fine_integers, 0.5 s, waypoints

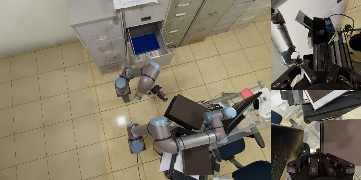R 706 -220 1039, 7 -6 -100, -73 68 -9, 1. L 383 29 977, 51 -86 -7, -3 7 -100, 81. Camera 39 -107 2306, 6 23 -97, 97 -26 0
70575,-22039,103898,-12307,28429,-1332,93,38294,2886,97696,-5385,19927,-18467,8107

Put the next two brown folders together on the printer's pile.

70967,-22532,97047,-12330,28465,-1313,25,38302,2884,97628,-5390,19942,-18460,8141
